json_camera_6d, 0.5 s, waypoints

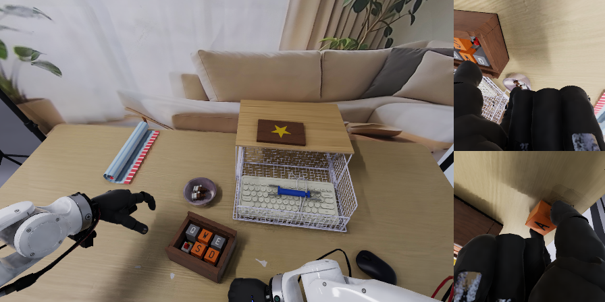R 36 388 603, -6 83 56, 95 22 -23, 28, tips 0 -125 208, 10 -159 200, -20 -127 106, -7 -125 94, 13 -116 90. L -222 182 653, 67 64 37, 1 -51 86, 58, tips -34 118 210, -15 190 209, -19 130 106, -5 129 94, 12 123 88. Camera 719, -1 -70 -72
{"right": {"position": [0.036, 0.388, 0.603], "rotation": [0.312, -0.516, 0.797, 0.948, 0.223, -0.227], "gripper": 0.028, "thumb": [0.000, -0.125, 0.208], "index": [0.010, -0.159, 0.200], "middle": [-0.020, -0.127, 0.106], "ring": [-0.007, -0.125, 0.094], "little": [0.013, -0.116, 0.090]}, "left": {"position": [-0.222, 0.182, 0.653], "rotation": [-0.739, 0.574, 0.352, 0.010, -0.513, 0.858], "gripper": 0.058, "thumb": [-0.034, 0.118, 0.210], "index": [-0.015, 0.190, 0.209], "middle": [-0.019, 0.130, 0.106], "ring": [-0.005, 0.129, 0.094], "little": [0.012, 0.123, 0.088]}}

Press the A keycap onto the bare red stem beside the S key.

{"right": {"position": [0.036, 0.361, 0.577], "rotation": [0.312, -0.518, 0.796, 0.948, 0.218, -0.230], "gripper": 0.019, "thumb": [0.000, -0.125, 0.208], "index": [0.010, -0.160, 0.200], "middle": [-0.020, -0.127, 0.106], "ring": [-0.007, -0.125, 0.094], "little": [0.013, -0.116, 0.090]}, "left": {"position": [-0.222, 0.182, 0.653], "rotation": [-0.740, 0.574, 0.352, 0.009, -0.514, 0.858], "gripper": 0.060, "thumb": [-0.034, 0.118, 0.210], "index": [-0.015, 0.190, 0.209], "middle": [-0.019, 0.130, 0.105], "ring": [-0.005, 0.129, 0.094], "little": [0.012, 0.123, 0.088]}}
